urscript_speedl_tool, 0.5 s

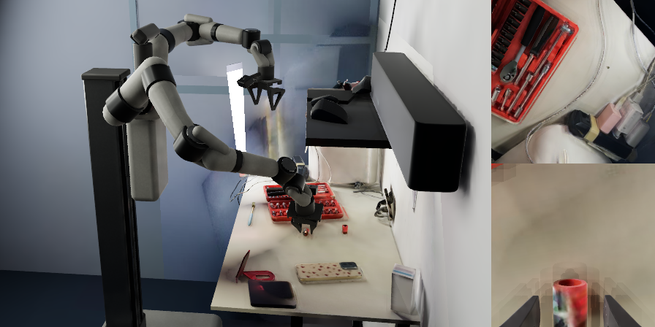R 189 805 1606, 10 93 35, 96 0 -28, 32. L 66 486 1931, -2 100 1, -62 -2 78, 89. Camera 825, 0 34 94, 100 0 0

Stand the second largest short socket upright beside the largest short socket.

speedl(in_tool([-0.005, 0.000, 0.004, 0.00, -0.27, 0.00]), a=5) # right
rq_move(161) # right
speedl(in_tool([0.000, 0.000, 0.000, 0.00, 0.00, 0.00]), a=5) # left
rq_move(2) # left
